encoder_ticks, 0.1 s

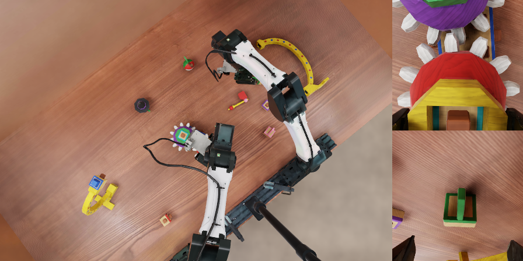R joints 0 138 117 -91 19 -37, 377 -298 71, -38 -33 -87, 66 -75 0, 65. L joints -48 102 77 -57 -12 -65, 263 9 125, 25 4 -97, 30 -95 4, 56. Camera 253 65 1273, 7 -6 -100, -61 -79 0
2051,3623,3375,1012,2262,1624,65,1499,3213,2920,1401,1913,1313,56

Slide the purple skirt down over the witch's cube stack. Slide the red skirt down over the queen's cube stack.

2051,3623,3375,1012,2262,1624,64,1495,3225,2912,1400,1901,1311,16
